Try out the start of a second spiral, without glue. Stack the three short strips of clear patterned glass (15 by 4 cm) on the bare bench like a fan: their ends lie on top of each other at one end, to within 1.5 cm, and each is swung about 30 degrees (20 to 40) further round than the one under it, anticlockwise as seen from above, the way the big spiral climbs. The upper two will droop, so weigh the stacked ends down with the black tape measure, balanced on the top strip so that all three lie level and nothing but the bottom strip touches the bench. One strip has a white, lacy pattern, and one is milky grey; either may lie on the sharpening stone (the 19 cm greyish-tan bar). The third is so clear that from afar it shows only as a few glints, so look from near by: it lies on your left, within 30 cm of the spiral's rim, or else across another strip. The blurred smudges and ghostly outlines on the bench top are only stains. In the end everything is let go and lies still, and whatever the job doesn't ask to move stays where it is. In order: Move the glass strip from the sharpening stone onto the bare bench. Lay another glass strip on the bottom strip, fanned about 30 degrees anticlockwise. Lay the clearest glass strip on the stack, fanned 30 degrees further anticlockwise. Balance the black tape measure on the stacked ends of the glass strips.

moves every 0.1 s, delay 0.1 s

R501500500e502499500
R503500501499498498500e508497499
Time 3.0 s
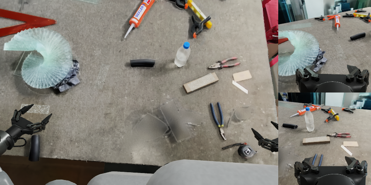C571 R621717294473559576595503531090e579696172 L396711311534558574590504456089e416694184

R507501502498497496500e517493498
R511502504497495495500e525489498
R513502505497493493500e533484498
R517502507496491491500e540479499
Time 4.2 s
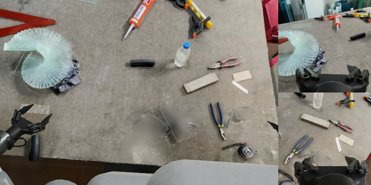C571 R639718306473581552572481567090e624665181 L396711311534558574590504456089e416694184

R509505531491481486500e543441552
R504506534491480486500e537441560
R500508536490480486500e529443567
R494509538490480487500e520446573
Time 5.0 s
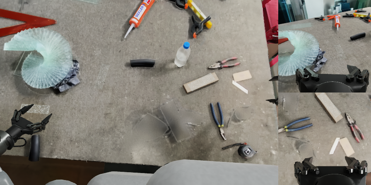C571 R637724335485597520521483596090e643626229 L396711311534558574590504456089e416694184

R468517541493480490500e477474579
R461521537494480491500e471480575
R458522534494480492500e466486570
R456522531495481493500e463491564
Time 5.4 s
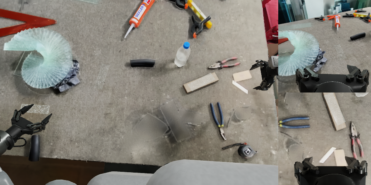C571 R624731350493599509492490599090e635616257 L396711311534558574590504456089e416694184

R454522528496483494500e461496558
R454522523496484495500e461499551
R456521519497485496500e462502544
R459519516497487496500e464503537
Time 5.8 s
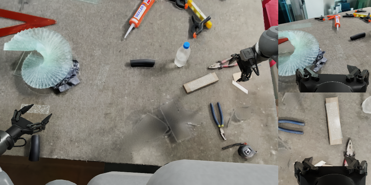C571 R606739361498600503469496595090e622614279 L396711311534558574590504456089e416694184

R464516511497489497500e468504530
R469513509498491498500e474504523
R478511506499493499500e481503515
R487507503499496499500e489503509
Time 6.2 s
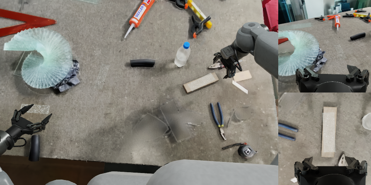C571 R592745366501600500455500589090e611615290 L396711311534558574590504456089e416694184

R496503501e495501504
hold
hold
hold
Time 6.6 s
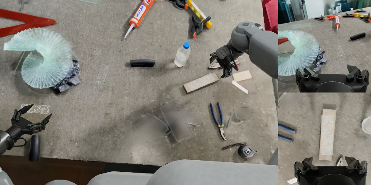C571 R591746366502600500454501589090e609616292 L396711311534558574590504456089e416694184

hold
R492508495500500500470
R484514491500500500470
R479519486500500500478
R479519487500500500494
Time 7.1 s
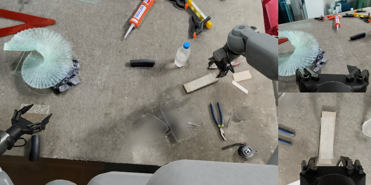C571 R586750364502600501455500589061e608617292 L396711311534558574590504456089e416694184

R480520487
R482519488
R487513491
R491512495
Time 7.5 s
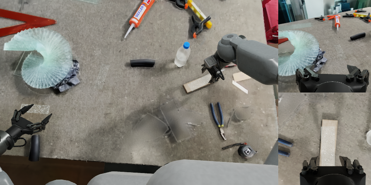C571 R581756360502600500455501589061e607619294 L396711311534558574590504456089e416694184

R494512498
R495512498
R496509499
R497507500
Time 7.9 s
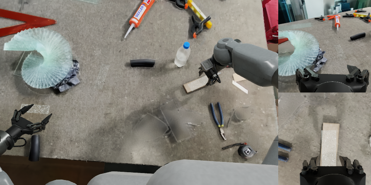C571 R579761359502600500455501589061e605622295 L396711311534558574590504456089e416694184

R498506500
R499506501
R499505501
R499505501
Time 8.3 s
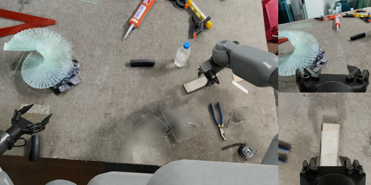C571 R578763359502600500455501589061e605623295 L396711311534558574590504456089e416694184

R499505501
R499504501
R499502501
R499501501500500501470
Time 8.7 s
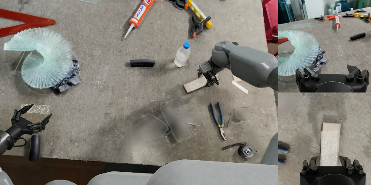C571 R579764359502600500455501589061e604624295 L396711311534558574590504456089e416694184

R498500501500500501470
R499500501500501500479
R499500500500501500489
R499500500500500500489
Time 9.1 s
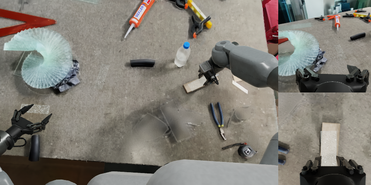C571 R578764359502600500456501590043e604624296 L396711311534558574590504456089e416694184

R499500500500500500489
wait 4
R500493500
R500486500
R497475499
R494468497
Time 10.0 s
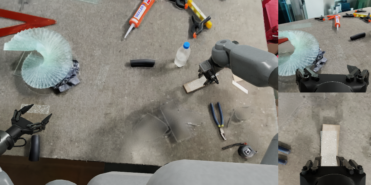C571 R578761358502600499455501590043e605622295 L396711311534558574590504456089e416694184

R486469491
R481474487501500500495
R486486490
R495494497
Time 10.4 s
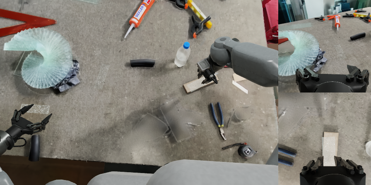C571 R572751355502600500456501590031e607615293 L396711311534558574590504456089e416694184

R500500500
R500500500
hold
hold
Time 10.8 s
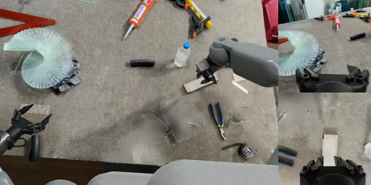C571 R571751355502600500456501590031e607614292 L396711311534558574590504456089e416694184

R505506503500500500530
R511513507500500500530
R515518509500500500521
R515518507500500500506
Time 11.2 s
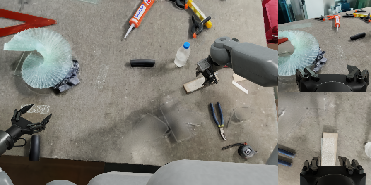C571 R573753356501600500455500589057e607616293 L396711311534558574590504456089e416694184

R510513504
R506512502
R504512502
R504512500
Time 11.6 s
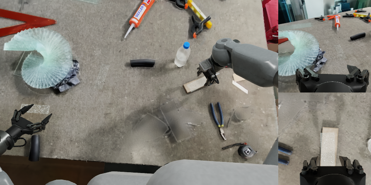C571 R576758358501600500455500589060e606620294 L396711311534558574590504456089e416694184

R503508500
R503506500
R502506501
R502507500
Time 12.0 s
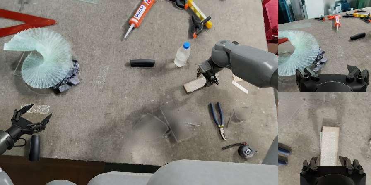C571 R577761358501600500455500589060e605622295 L396711311534558574590504456089e416694184

R502506500
R502506500
R502506500
R502504500
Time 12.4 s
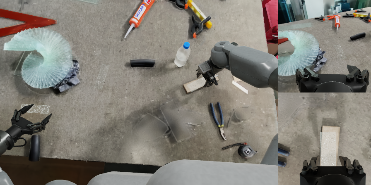C571 R577763358501600500455500590060e605623295 L396711311534558574590504456089e416694184

R502503500
R502502500500500499470
R502501500500500499470
R502500500500500499478
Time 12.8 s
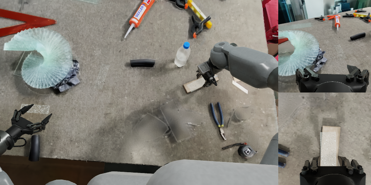C571 R576764358501600500455501589048e605624295 L396711311534558574590504456089e416694184

R502500500500500500489
R502500500500500500488
R502500500500500500488
R502500500
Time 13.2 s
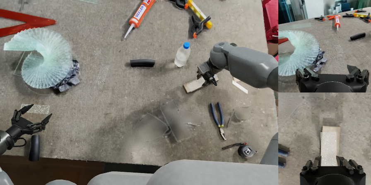C571 R577764358501600500455501589043e605624295 L396711311534558574590504456089e416694184

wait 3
R501493500
R500486500
R495475499
R491469496
R483470491
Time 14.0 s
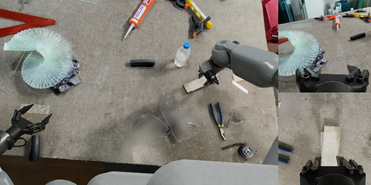C571 R577758357502600500455501590043e606620294 L396711311534558574590504456089e416694184

R477474487
R482485490
R490493497
R497498500
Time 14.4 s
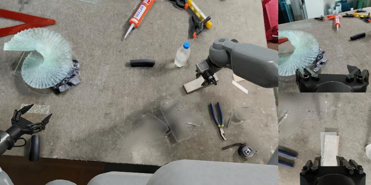C571 R571751354502600500455501589043e608614292 L396711311534558574590504456089e416694184

R497499499
R497499500
R497499500
R498499500
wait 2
